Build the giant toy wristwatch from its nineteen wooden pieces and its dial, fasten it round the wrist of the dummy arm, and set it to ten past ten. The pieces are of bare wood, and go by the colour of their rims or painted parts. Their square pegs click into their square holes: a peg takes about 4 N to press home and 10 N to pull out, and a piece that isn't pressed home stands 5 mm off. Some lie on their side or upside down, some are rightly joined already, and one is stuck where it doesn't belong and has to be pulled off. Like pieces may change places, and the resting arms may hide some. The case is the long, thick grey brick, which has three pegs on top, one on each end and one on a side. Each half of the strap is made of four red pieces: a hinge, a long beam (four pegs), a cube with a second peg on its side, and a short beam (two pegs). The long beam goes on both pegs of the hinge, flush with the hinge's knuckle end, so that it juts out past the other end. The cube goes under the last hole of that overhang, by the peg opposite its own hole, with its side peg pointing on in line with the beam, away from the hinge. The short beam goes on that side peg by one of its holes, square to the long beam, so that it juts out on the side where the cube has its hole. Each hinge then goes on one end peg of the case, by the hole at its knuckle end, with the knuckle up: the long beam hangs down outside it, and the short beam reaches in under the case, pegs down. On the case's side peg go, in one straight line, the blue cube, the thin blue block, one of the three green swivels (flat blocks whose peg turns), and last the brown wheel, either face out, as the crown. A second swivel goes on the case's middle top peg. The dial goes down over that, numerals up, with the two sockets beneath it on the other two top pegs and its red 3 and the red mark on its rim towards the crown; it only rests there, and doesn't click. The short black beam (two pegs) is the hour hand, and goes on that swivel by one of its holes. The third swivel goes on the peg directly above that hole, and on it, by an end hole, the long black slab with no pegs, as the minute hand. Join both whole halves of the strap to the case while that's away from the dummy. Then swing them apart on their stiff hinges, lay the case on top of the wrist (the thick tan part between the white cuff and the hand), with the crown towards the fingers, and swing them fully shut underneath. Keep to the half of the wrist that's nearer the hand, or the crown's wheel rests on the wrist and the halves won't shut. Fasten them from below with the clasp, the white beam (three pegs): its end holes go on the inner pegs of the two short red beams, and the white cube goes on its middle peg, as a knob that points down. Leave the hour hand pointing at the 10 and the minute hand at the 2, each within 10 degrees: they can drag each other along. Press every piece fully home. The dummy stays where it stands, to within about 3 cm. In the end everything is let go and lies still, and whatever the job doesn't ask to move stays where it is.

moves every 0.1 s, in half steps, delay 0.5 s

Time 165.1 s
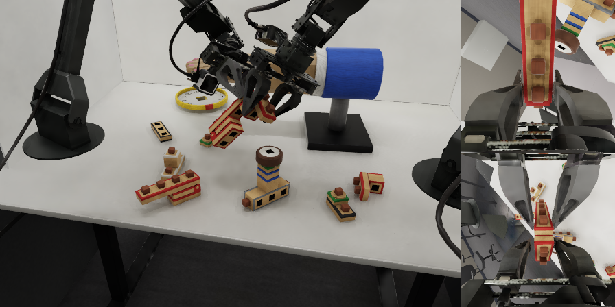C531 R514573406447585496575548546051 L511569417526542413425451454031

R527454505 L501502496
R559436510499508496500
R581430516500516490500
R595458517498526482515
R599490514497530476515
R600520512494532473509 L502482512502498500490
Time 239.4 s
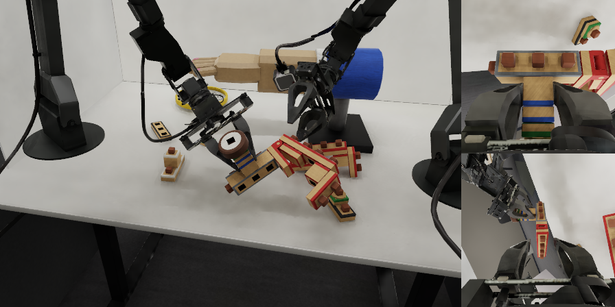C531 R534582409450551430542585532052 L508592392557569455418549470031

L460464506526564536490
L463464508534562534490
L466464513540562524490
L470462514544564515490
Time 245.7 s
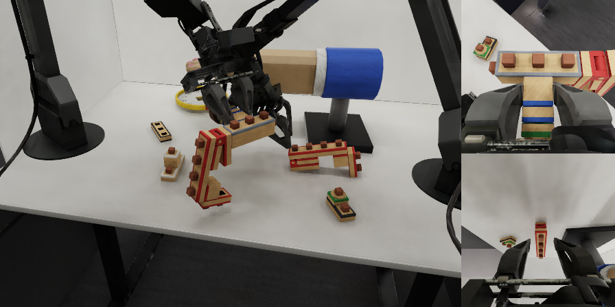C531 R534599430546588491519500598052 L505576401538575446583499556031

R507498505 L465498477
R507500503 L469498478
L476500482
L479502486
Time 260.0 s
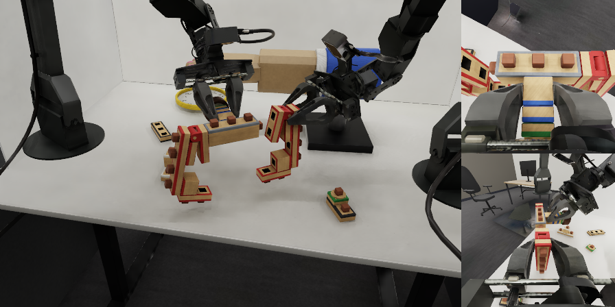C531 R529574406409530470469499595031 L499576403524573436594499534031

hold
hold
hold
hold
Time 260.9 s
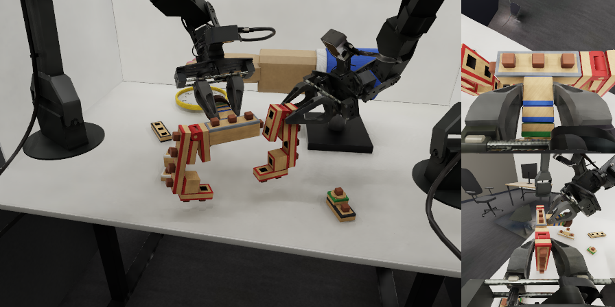C531 R528573405409529469468499595031 L500575403524573436594497533031

R487500495505502503490
R486502491
R490500492
R493498493
R493498493
R493496493
R493494493
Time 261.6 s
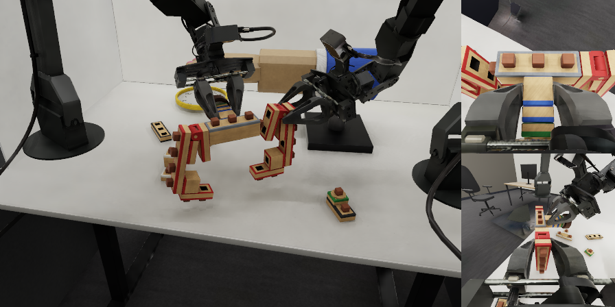C531 R526573405408528471469495595031 L500575403524573436594497533031

R493492493
R490490492
R488488492
R488490490
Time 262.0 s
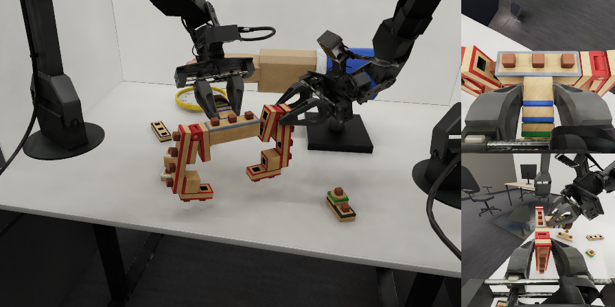C531 R525574405408528471469496595031 L499575403524573436594497533031

R488490492
R488492492
R490492492
R494494493
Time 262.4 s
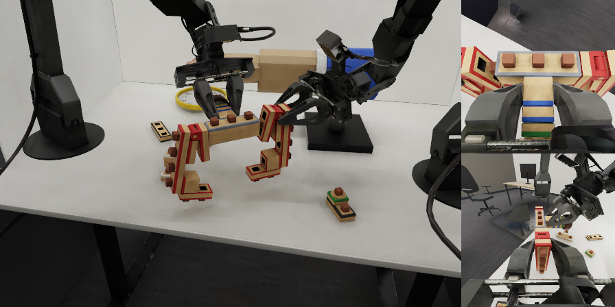C531 R524573405408528472469495595031 L499575403524573436594498533031

R501494494
R503496495
R507500496
R507506496
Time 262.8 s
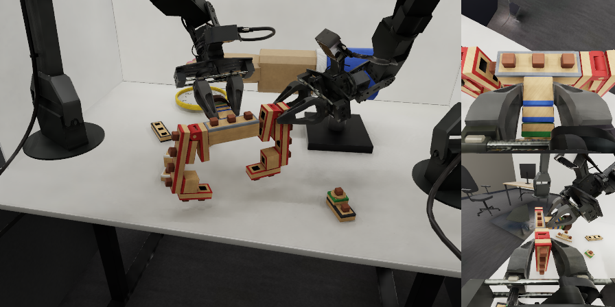C531 R524573405408528472470495595031 L499575403524573436594498533031

R506510499
R504510497
R502510500 L496502501
R502512500
R502510500
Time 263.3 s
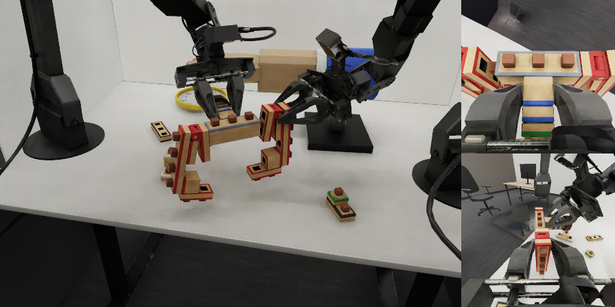C531 R524573405408528472469495595031 L500575403525573436594497533031

R502506502
R502504502
hold
hold
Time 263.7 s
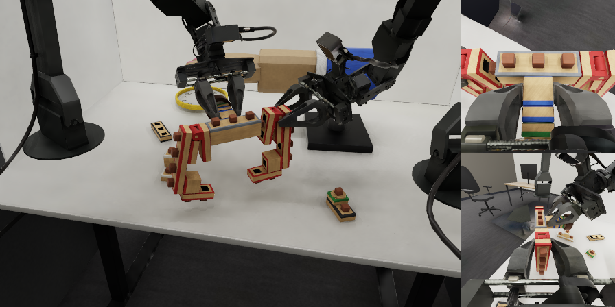C531 R524574404408528471469496595031 L500575403525573436594497533031

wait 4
R500500500503502495490
R500500500504502491490
R500496498505502487490
R499494496505502485490
R497496496505502485490
R497496495505500487490
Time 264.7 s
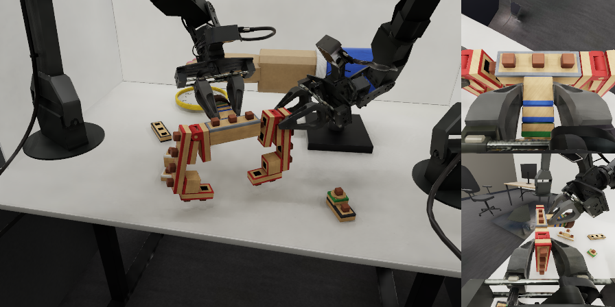C531 R525576404409529471469496595031 L500575403525573437594497533031

R497496495504500491490
R494498493
R495498495
R495496495
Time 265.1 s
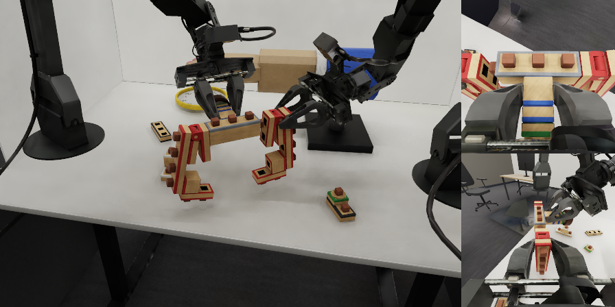C531 R525576405411537474470495595031 L500575403525573436594497533031

R493496495
R493496495
R493498495
R495502495
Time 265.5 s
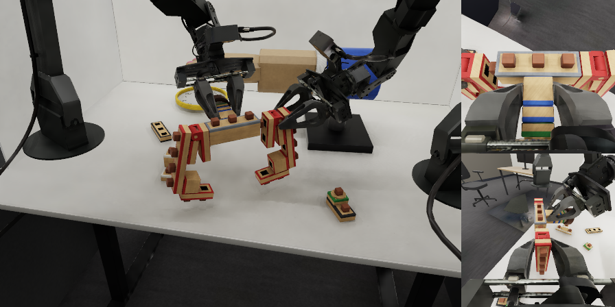C531 R525576405412541475470494595031 L500575403524573436594497533031

R494498499
R492494500
R493492497
R495488495
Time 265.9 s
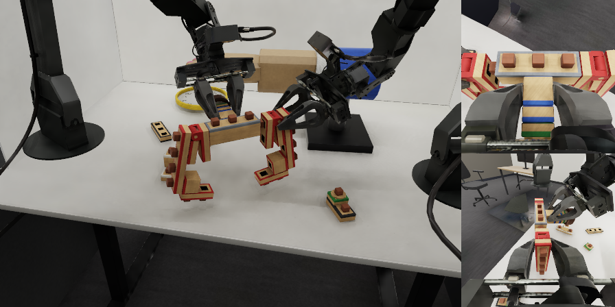C531 R524576405412541475470494595031 L500575403524573436594497533031

R496492493
R496498491
R495500495
R494502501
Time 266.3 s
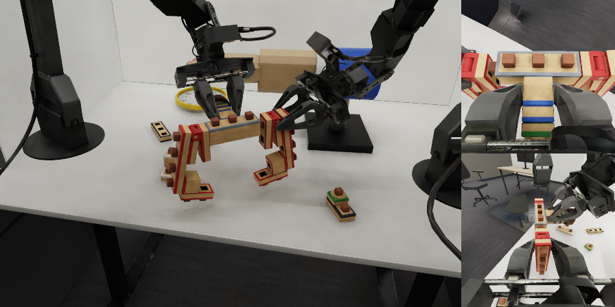C531 R524576404412541475470495595031 L500575403524573436594497533031

R494500499
R494496499
R494498499
R494498499
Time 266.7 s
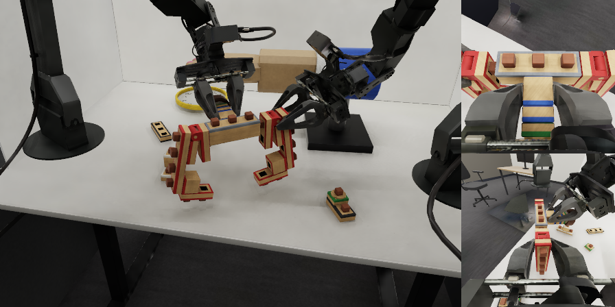C531 R524576404412541475471495595031 L500575403524573436594497533031

R495498497
R494498499
R496498499
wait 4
R498498500
R498498498
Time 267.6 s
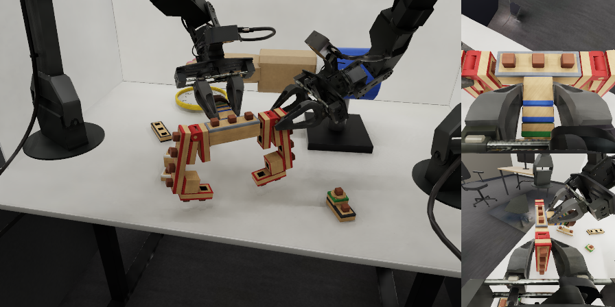C531 R523575404412541475470495595031 L500575403524573436594497533031

R491498494500498500490 L505498503502498498490
R484498491 L507496507
R481498488500494500490 L510494508504496497490
R478498482498490502490 L515494511503494495490
R478496480498492500490 L519492512503494493490
R479496480500496498490 L519490514505494493490
R479496480498498500490 L519490514505494493490
R481496477497498505490 L521490512505494493490
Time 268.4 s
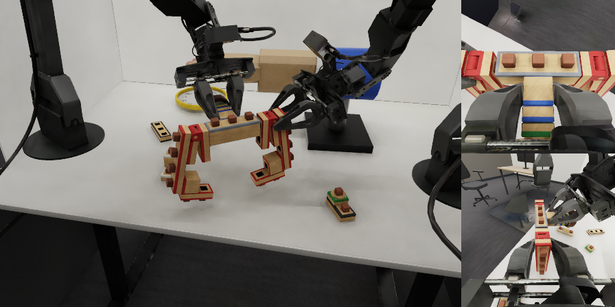C531 R522575403413541474469494595031 L500575403524573437594497533031

R481496477495494507490 L521490514503494493490
R482496481496492509490 L521488512503492493490
R481496479495492507490 L523488512503492493490
R483498479496492503490 L524488516505492493490
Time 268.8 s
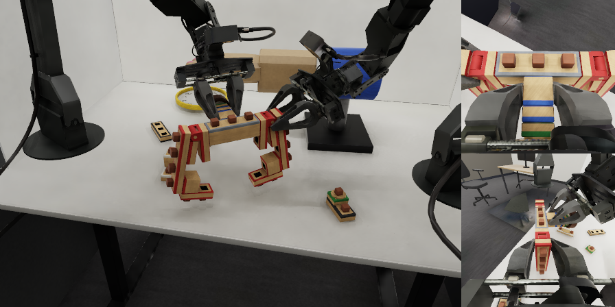C531 R521575403413543475470494595031 L499575403524573437594497533031

R489496486498494500490 L516492509503494495490
R494496491 L511494506501496496490
R496498493500496500490 L509496504502496498490
R496498493 L509496504
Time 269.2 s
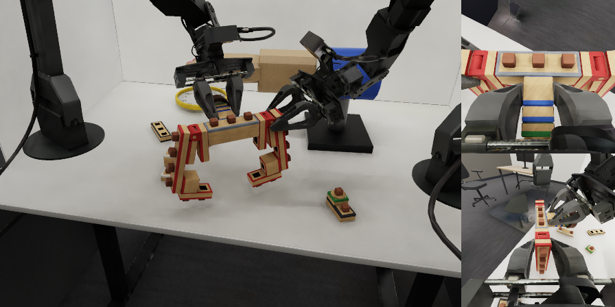C531 R521576403412541475471494595031 L499575403524573436594497533031

R501498496 L506498501500498498490
R504498499500498500490 L504498499
R506498501 L502500498500500500490
R509498502
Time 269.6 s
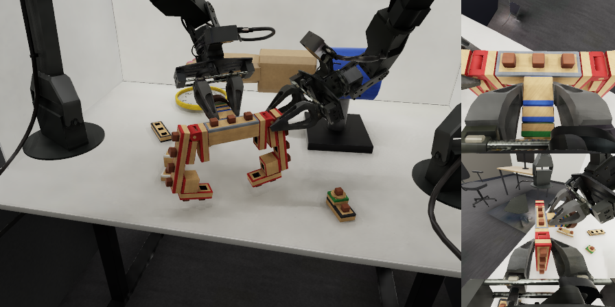C531 R521576403412541475470495595031 L499575403524573436594497533031

R511498504
R509498502
R507498503
R507498503
R506498501
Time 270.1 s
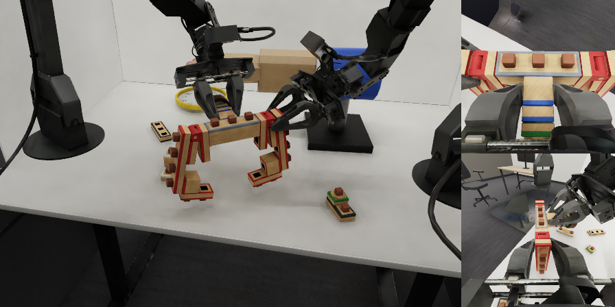C531 R521575403413541474469494595031 L500575403525573436594497533031

R505498503
R505498503
R504500501
R505500503
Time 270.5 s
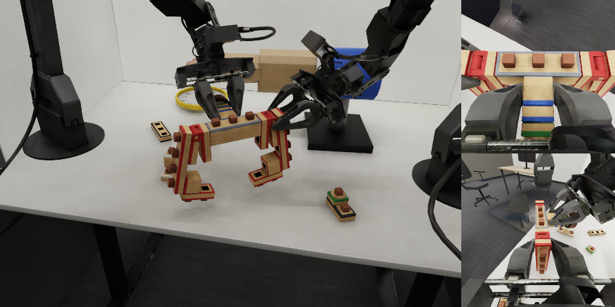C531 R522575403413541474469494595031 L500575403525573436594497533031

R505500503
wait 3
R498500498504502491490 L496500501
R494500499507504482490 L496500499
R491502498508502480490 L496500499
R495500495510502478490
R497500496511502473490
R500500498514502469490
R500500498514502467490
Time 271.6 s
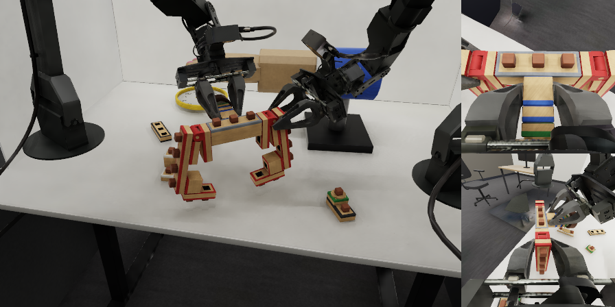C531 R522575403415547475469495595031 L500575403525574437594496533031

R500500500512500477490
R500502500506498491490
R498502500
hold
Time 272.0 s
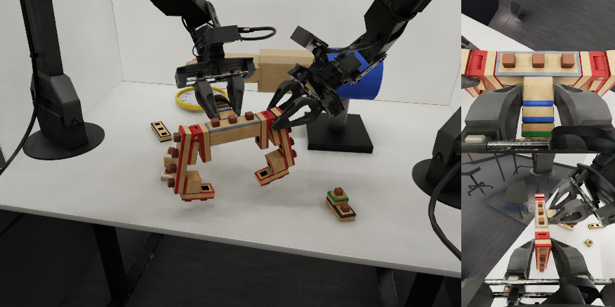C531 R522575403422559479470495595031 L500575403524574437594497533031

hold
R496502501505500487490
R494500501510500478490
R496500501512500471490
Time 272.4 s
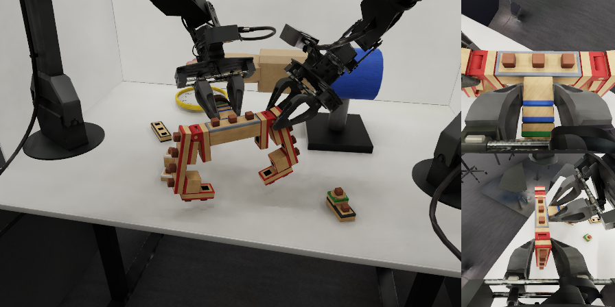C531 R522575403427566481470494595031 L500575403525573437594497533031

R499498504514500470490
R499498504510500480490
R498500502506500491490
hold
hold
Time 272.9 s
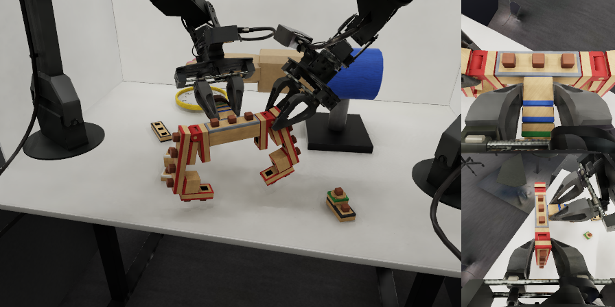C531 R521575403435574484469494595031 L499575403524574437594497533031

hold
hold
R498500502500500500522
R498500500500500500522
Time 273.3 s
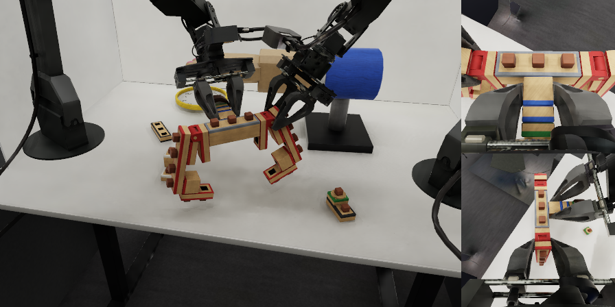C531 R522575403442580486469493595031 L499575403524574437594497533031

R498498500500500500519
hold
hold
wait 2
R513478503
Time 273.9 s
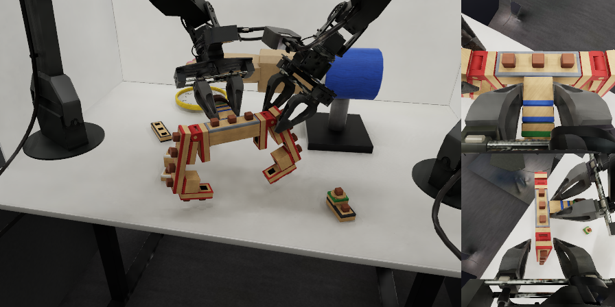C531 R522575403442581487469493595052 L499575403525574437594497533031

R530456506
R551428508500504498500
R567410507499510496500
R562438502498520488500
R553472497494530481500
R538506498494534479500 L500494500
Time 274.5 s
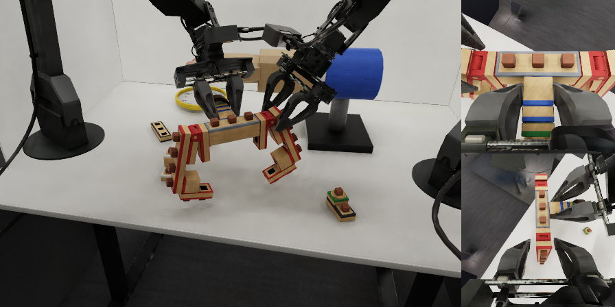C531 R523572403442580486467493594052 L499575403525574437594497533031

R532524496492534481500 L498486500
R525536495494530483500 L488456502
R521538492495526485500 L481428506
R513528491496516491500 L475398517502492500490
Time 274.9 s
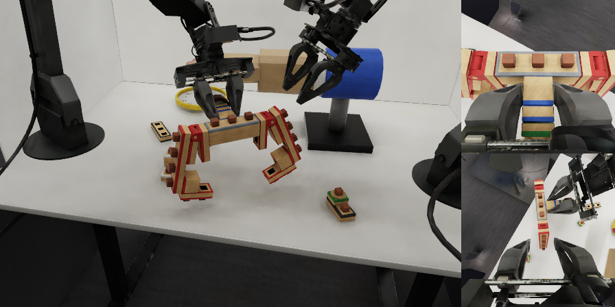C531 R533560404445583491479497598052 L499575403525574437594497533031

R511522492496508493500 L472382530502484500490
R507514494497504496500 L472382544502472500490
R503512493 L474390552502462502490
R503510493 L482398563500456500490
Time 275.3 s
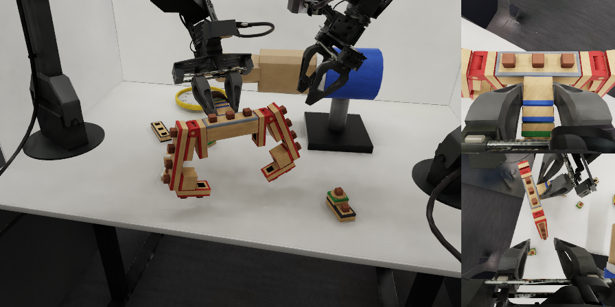C531 R537563404453588499499501600052 L498569402524573436595498532031

R502512491 L489404568500454498490
R503510493 L506414580500454498490
R501506496 L521420592502454498490
R499504496 L536426603501454496490
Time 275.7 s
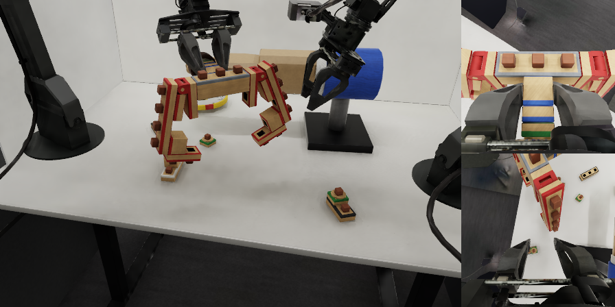C531 R538565404455589500502501600052 L493550407531573440589500546031

R502504498 L541434612501454496490
L547438619501454496490
L552442624501454496490
L560450624503458493490
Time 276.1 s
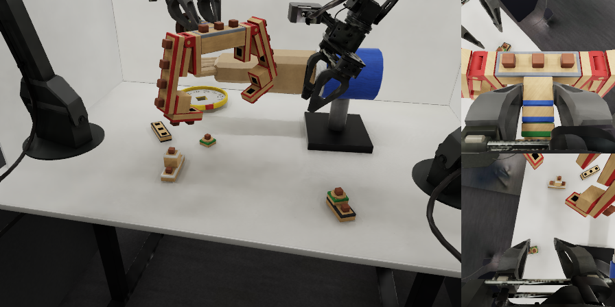C531 R538565403455589500503502600052 L493535419547573450573500568031

L567460625503460493490
L571468624503464495490
L574472622503466495490
L580476618505468495490
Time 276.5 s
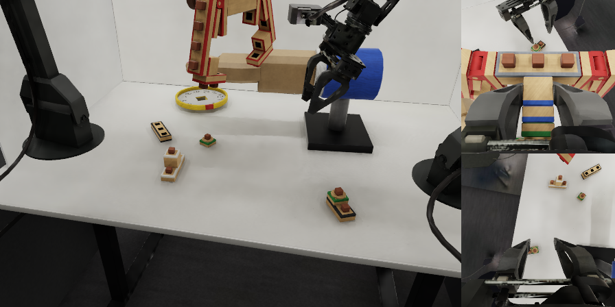C531 R538566403455589499503502600052 L500524437558572463552501585031

L579482616505470495490
L560502594507476494490
L543522571507482494490
L525514540505490497490
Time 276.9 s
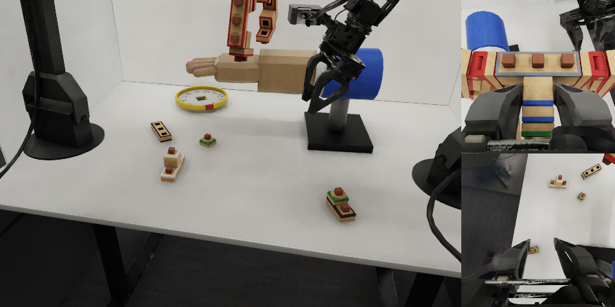C531 R538566403455589499503502600052 L512519457566572477531502595031

L511500522505494497490
L504488511505496497490
L504484509507496496490
L504486509505496497490
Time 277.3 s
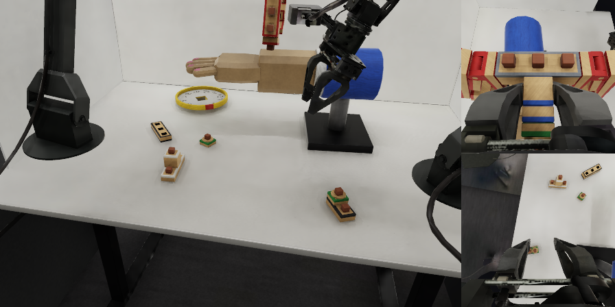C531 R538566403455589499503502600052 L523522473569571486517502598031

L504486507505498497490
L501484504
L501488504
L500492502
